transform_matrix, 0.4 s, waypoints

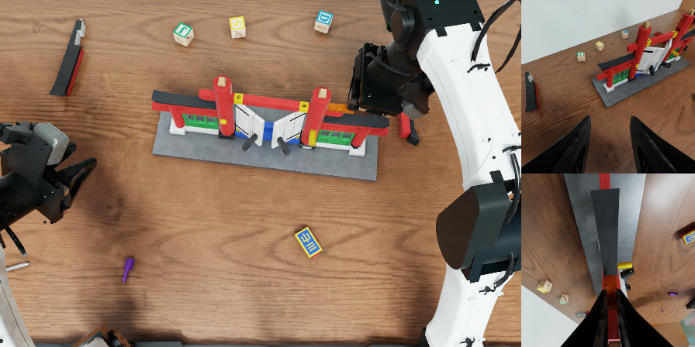R 402 -121 184, 3 29 -96, -99 10 0, 11. L 288 293 220, 70 -51 -50, -59 -81 0, 41. Camera 31 37 885, 33 -1 -94, 1 -100 1
right matrix: -0.099 -0.995 0.026 0.402 -0.952 0.102 0.289 -0.121 -0.290 0.004 -0.957 0.184; gripper: 0.011
left matrix: 0.405 -0.587 0.701 0.288 -0.292 -0.810 -0.509 0.293 0.866 0.002 -0.499 0.220; gripper: 0.041

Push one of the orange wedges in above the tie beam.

right matrix: -0.104 -0.994 0.037 0.402 -0.958 0.110 0.265 -0.128 -0.268 -0.008 -0.963 0.187; gripper: 0.000
